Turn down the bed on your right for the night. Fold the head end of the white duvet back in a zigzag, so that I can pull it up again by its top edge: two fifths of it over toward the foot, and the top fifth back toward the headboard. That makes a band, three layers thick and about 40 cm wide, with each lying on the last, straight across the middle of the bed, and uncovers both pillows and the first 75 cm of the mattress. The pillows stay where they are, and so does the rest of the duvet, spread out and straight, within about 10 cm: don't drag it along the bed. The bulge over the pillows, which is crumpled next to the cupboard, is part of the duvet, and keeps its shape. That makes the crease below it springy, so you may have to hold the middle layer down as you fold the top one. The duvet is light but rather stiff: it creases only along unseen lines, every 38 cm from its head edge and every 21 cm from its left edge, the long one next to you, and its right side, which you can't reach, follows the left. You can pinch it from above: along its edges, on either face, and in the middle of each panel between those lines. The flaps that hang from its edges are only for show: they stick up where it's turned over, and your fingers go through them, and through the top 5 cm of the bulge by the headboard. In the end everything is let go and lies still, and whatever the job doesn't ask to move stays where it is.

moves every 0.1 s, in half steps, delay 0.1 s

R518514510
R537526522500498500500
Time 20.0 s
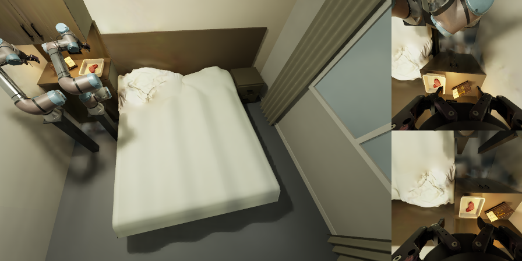C559 R240736605488588546402498478088 L149737556488588546403501474087

R563550539499496497500
R584568552499494497500
R607592567497492495500
R624612579497490495500
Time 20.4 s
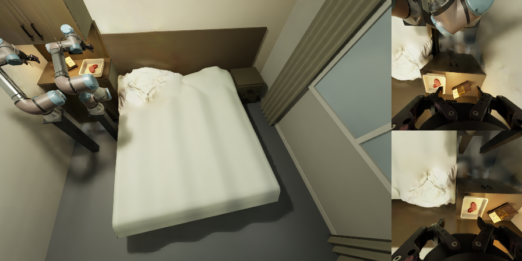C559 R246741609488588546403499477088 L149737556488588546403501474087

R634630588495490494500
R638642594496488492500
R638652595496486492494
R635658597496486492494
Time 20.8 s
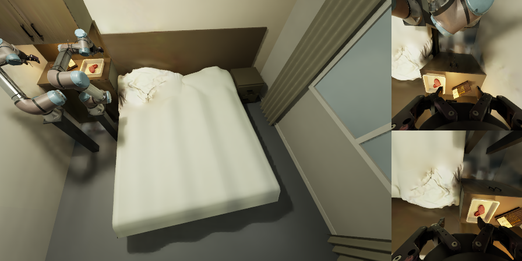C559 R261755620488589544404501473088 L149737556488588546403501474087

R629664597496486492491
R625670598494484492490
R618674598494484492493
R614678598494484492494
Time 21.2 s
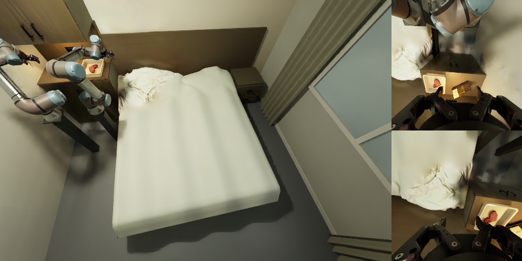C559 R277774632489590542406504467081 L149737556488588546403501474087

R607680600495482490494
R602680603495482490495
R596684603495482490493
R591686604495482490494
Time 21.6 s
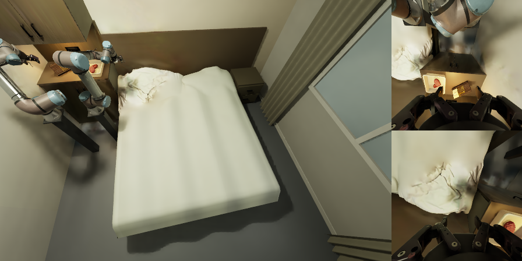C559 R290796644489592539409506460075 L149737556488588546403501474087

R585688604495482490493
R579690604495482490493
R572694606495482490493
R565696606495482490494
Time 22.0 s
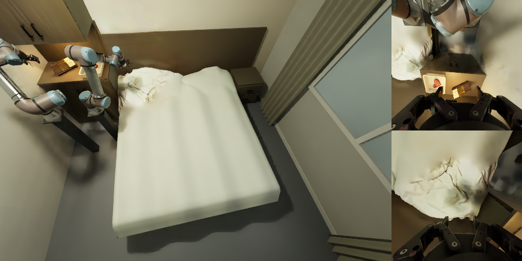C559 R300818656490593536412509453068 L149737556488588546403501474087

R558698608495482490493
R550698610495482490494
R539698611495482490494
R529696610495482490495
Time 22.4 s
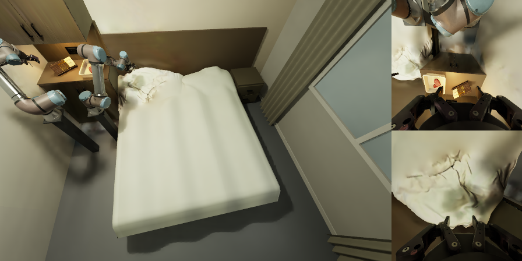C559 R307841669492594533416511446062 L149737556488588546403501474087

R516680602495484490500
R504666595494484492500
R493638582496488492500
R487616569497490495500
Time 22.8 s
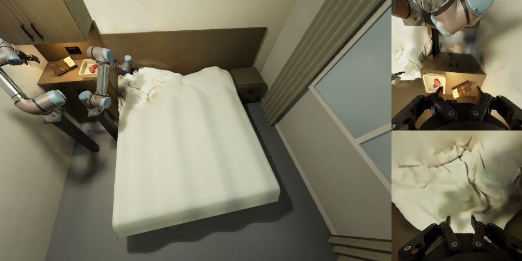C559 R310863682493595530421513440058 L149737556488588546403501474087

R489580549499494496500
R490552532
R494528519
R497514510
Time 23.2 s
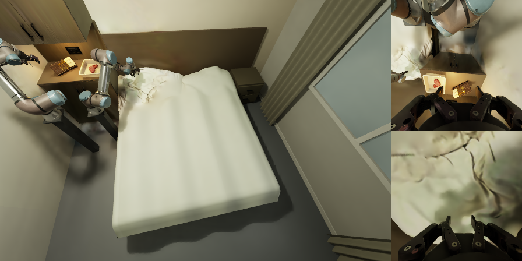C559 R309874688494595529423514438058 L149737556488588546403501474087

R498508506
R499504504
hold
hold
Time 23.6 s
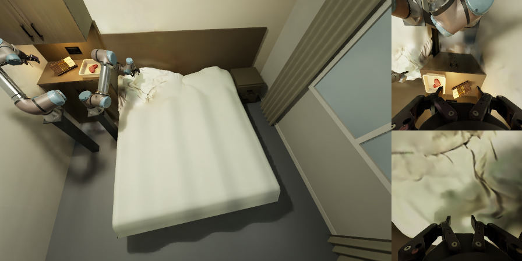C559 R308875689494595529423514438058 L149737556488588546403501474087

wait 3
R496516513
R492530527497498501500
R489548536
R487562542
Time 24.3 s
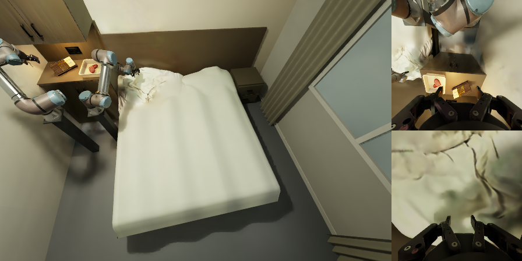C559 R308877691494595529423515438058 L149737556488588546403501474087

R489564536
R490562531
R492546520
R494530513
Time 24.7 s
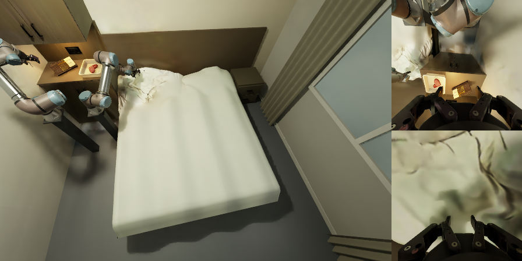C559 R307884695494596528424514437058 L149737556488588546403501474087

R496516507
R499508504
R499504502
hold
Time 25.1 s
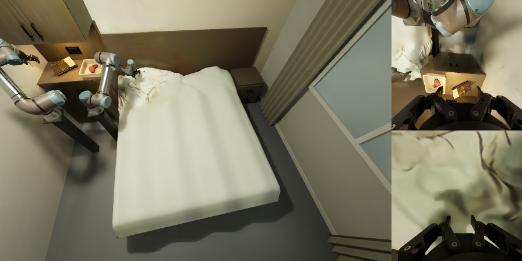C559 R306887697494596528424514437058 L149737556488588546403501474087

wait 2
R500500500
R500502500
R500504500
R499506502
R499508502
R499508502
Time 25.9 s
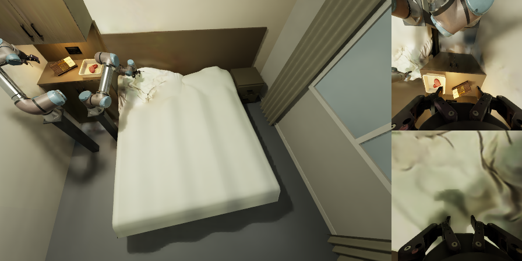C559 R306888697494596528424513437058 L149737556488588546403501474087

R499508502
R499508502
R499506502
R499506502
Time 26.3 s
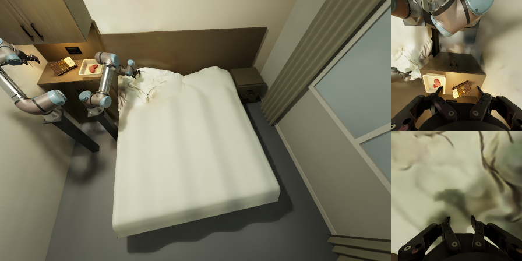C559 R306888697494596528424513437058 L149737556488588546403501474087

R499506502
R499506502
R499508502
R499508502
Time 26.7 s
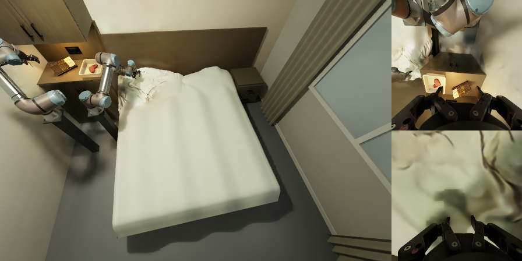C559 R306889697494596528424513437058 L149737556488588546403501474087

R500500500
R500500500
hold
hold
R500498500500500500460
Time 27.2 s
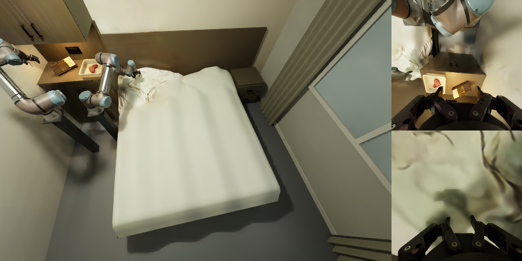C559 R306890697494596528424513437058 L149737556488588546403501474087

R500498500500500500460
R500498500500500500460
hold
R500500500500500500460
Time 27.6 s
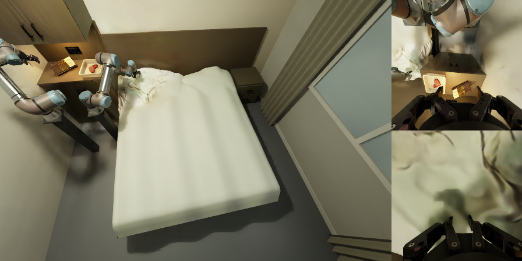C559 R306890698494596528424514437037 L149737556488588546403501474087

R500500500500500500471
R502498501500500500482
R502498501500500500482
R504498499500500500490
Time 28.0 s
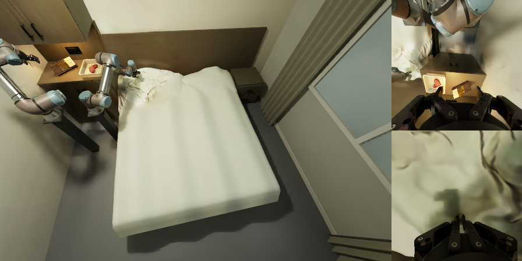C559 R305890697493596528424513437010 L149737556488588546403501474087

R504498499500500500490
R504498499500500500490
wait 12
R506476502 L510510503499502497500
R510454501 L519520506
R517418499503502499490 L532534510498504493500
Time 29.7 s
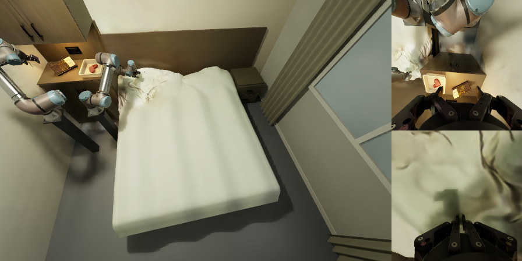C559 R305889697493596528424513437010 L149737556488588546403501474087

R522388496 L544544514497506491500
R529358488505502497490 L555556517494508486500
R531336480505502497490 L566566518493512483500
R531318468505500497490 L577576522491514481492
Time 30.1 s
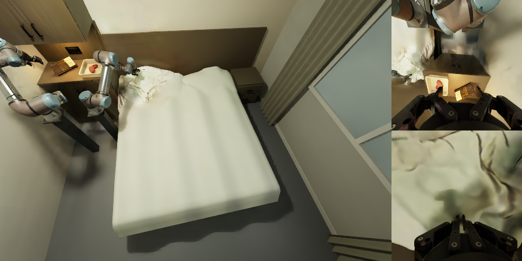C559 R308877697494596529423514437010 L154741557493589545403504476087

R532308458507500498490 L585584524489516476492
R532304445509500497490 L591590524487520473486
R531302434511502497490 L595594525487522469486
R530306424515502498490 L595594525487522469487
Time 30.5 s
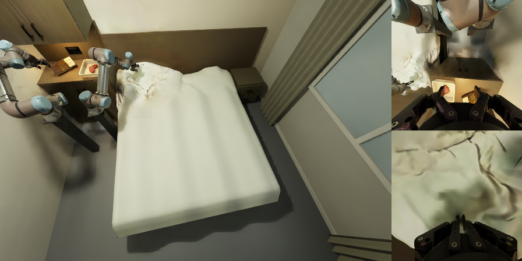C559 R312855692495595531423516438010 L163751560504591541402513482080

R529308413518502497490 L595592525485524466488
R530314405520502498490 L593590525485524466486
R530316396521502498490 L591588524485524466487
R531322388522504496490 L588584521486524464485
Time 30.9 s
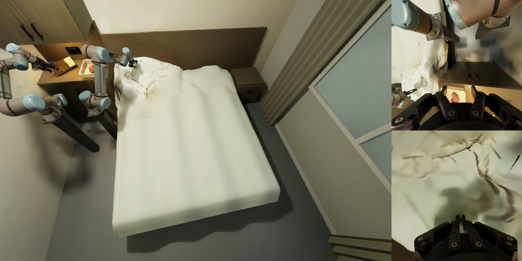C559 R315832682496593537423521440010 L174762563520591535404525491068

R531326382522504496490 L586582521486524464486
R531332375521504498490 L584580520486524464485
R530336369523504499490 L583580522486524464486
R530342363523504499490 L583578522485524466485
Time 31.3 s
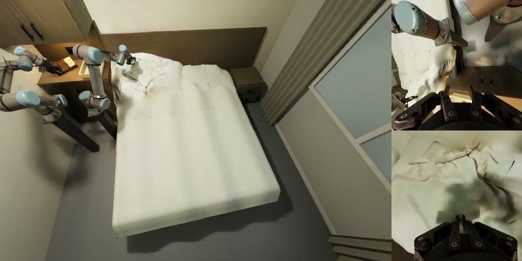C559 R319811668498589545422527444010 L185772566537589527408539498054

R531346359525504500490 L581578521485524466486
R531352353525504500490 L582578519485524466485
R533356349525504500490 L582578519485524466486
R532364343523504499490 L582578519486524464485
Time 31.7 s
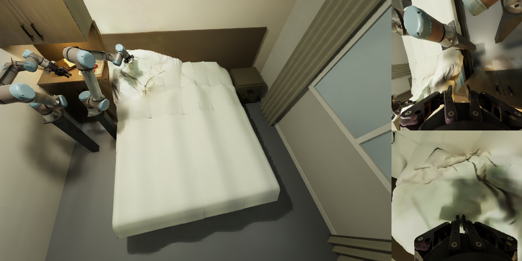C559 R323793651499584554421532448010 L194781569551584517414551504040

R534368339523506499490 L582578519486524464486
R534378332520506498490 L584580520486524464486
R535382329520506498490 L584580520486524464487
R536390323515504498490 L586582521485522466486
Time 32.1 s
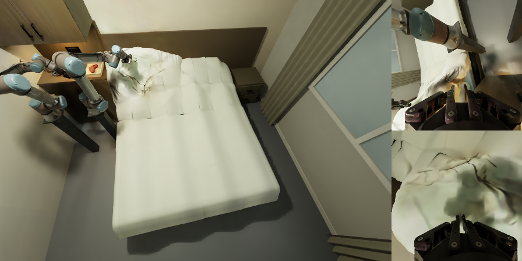C559 R327777632500579562420537453010 L204791571564576506424564509026

R535396320511502499490 L588584521485522466487
R536404316506500500490 L592588522485522466487
R536410312502496501490 L593590523485524466488
R536416310 L595592525485522466489
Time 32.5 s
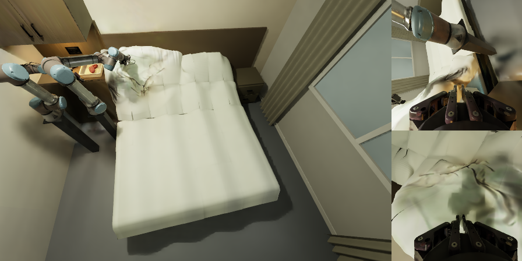C559 R332764611501576565420540456011 L215801574575566495435575512013

R537420308502494501490 L595592525487522469490
R537426308502494501490 L589588524488520471493
R537432308502494501490 L585582522489518476494
R535442320503494499490 L575574521492514479500
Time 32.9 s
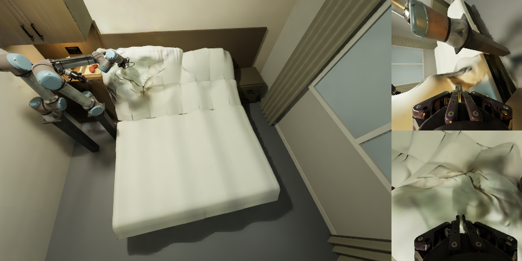C559 R337755588500576565420539454010 L226811577582555485446583512003

R531450334501494498490 L567566519493512483500
R527460360501494498490 L558556516494508486500
R522468381 L548548513495508488500
R515478419 L535534509498504493500
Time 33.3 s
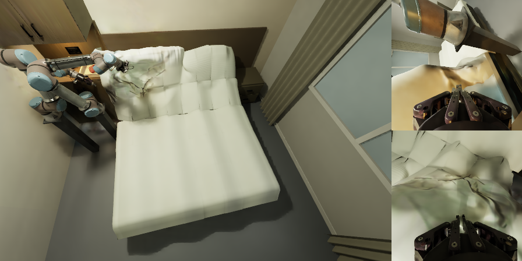C559 R341749568498576565422540452010 L234820579585548479454588512001

R510484449 L523522507
R505490472 L513512504
R504494487 L508506502
R502496494 L504502501
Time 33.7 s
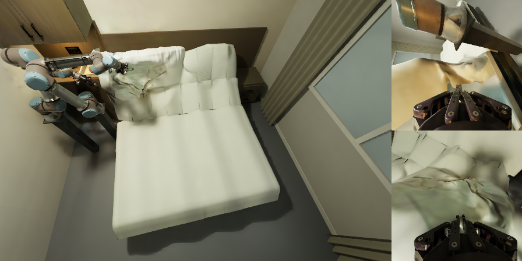C559 R342747560498575566422540451010 L237823580586546477456589512001

hold
hold
hold
hold
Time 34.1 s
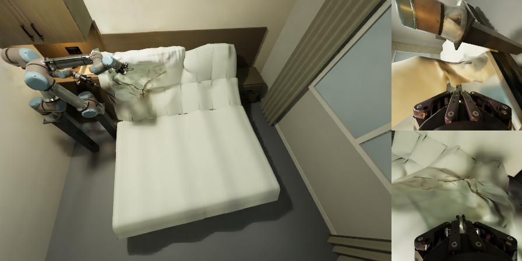C559 R342747559498575566422540451010 L237823580586546477456589512001

hold
hold
hold
R500502500500498500490 L522506505
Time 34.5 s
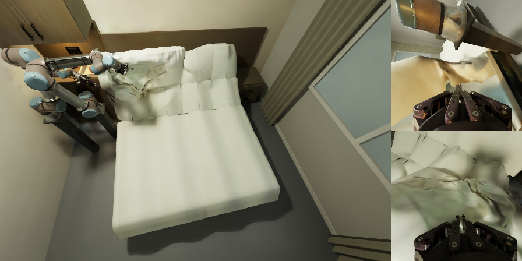C559 R342746559498575566422540451010 L238823580586546477456589512001

R500502500499496502490 L543512509
L579522516
L607530521498502499499
L640538527
L665542528499504497499
